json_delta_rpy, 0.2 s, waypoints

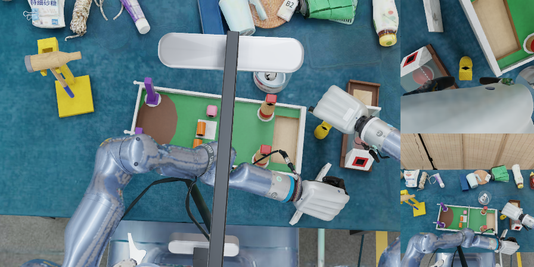R 416 -281 104, 1 0 -100, 54 84 0, 40, tips -7 92 121, -23 123 145, -25 79 89, -39 79 74, -58 82 68. L 252 -270 95, 38 -22 -90, -50 -87 0, 29, tips 3 95 121, 24 119 144, 24 77 86, 39 75 74, 56 75 66. Camera 32 7 1244, 28 2 -96, 6 -100 0

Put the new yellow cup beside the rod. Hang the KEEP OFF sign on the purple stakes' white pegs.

{"right": {"position": {"x": -2.7, "y": -0.5, "z": -26.2}, "rotation": {"roll": -0.1, "pitch": 0.3, "yaw": 0.0}, "grip": 0.45, "thumb": {"thumb_x": 0.2, "thumb_y": 0.6, "thumb_z": -0.7}, "index": {"index_x": 0.0, "index_y": -0.4, "index_z": -0.1}}, "left": {"position": {"x": -10.2, "y": 20.2, "z": -24.6}, "rotation": {"roll": 0.5, "pitch": 0.8, "yaw": 0.4}, "grip": 0.37, "thumb": {"thumb_x": -0.2, "thumb_y": 0.4, "thumb_z": -0.6}, "index": {"index_x": 0.0, "index_y": -0.8, "index_z": -0.2}}}
